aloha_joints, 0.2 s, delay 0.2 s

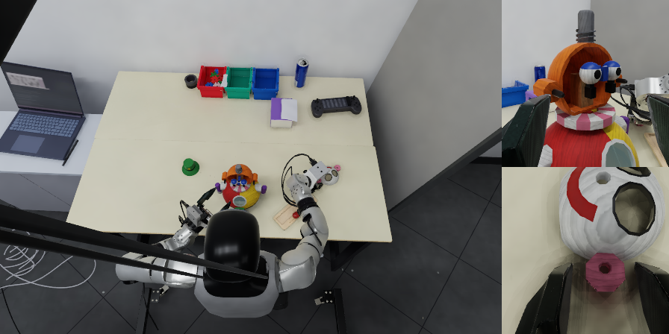R joints -51 -32 38 39 94 3 -69, 384 -277 11, 41 -59 -70, -83 -56 -1, 41. L joints -13 66 -58 -22 -36 -49 14, 241 73 183, 69 -66 30, -69 -72 0, 65. Camera -110 -47 1058, 47 3 -88, 2 -100 -2
[-0.229, 1.156, -1.016, -0.386, -0.637, -0.857, 0.246, 0.77, -0.892, -0.555, 0.666, 0.684, 1.638, 0.048, -1.205, 0.49]

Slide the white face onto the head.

[-0.229, 1.156, -1.016, -0.386, -0.637, -0.857, 0.246, 0.77, -0.886, -0.556, 0.666, 0.677, 1.641, 0.058, -1.208, 0.00]
